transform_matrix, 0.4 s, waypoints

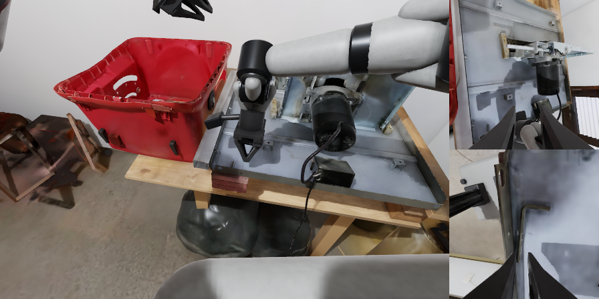R 451 -1 208, -21 6 -98, 94 -25 -22, 11. L 606 97 499, 33 -69 -65, -28 -72 63, 23. Base. Camera 62 63 629, 70 -1 -71, -2 -100 0
right matrix: 0.254 0.944 -0.209 0.451 0.967 -0.247 0.056 -0.001 0.001 -0.217 -0.976 0.208; gripper: 0.011
left matrix: 0.902 -0.281 0.327 0.606 0.024 -0.724 -0.689 0.097 0.430 0.630 -0.647 0.499; gripper: 0.023
base: 0.000 0.000 0.000

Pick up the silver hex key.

right matrix: 0.262 0.942 -0.210 0.444 0.965 -0.256 0.058 0.001 0.001 -0.218 -0.976 0.172
left matrix: 0.902 -0.280 0.329 0.606 0.026 -0.725 -0.689 0.097 0.431 0.630 -0.646 0.499; gripper: 0.024
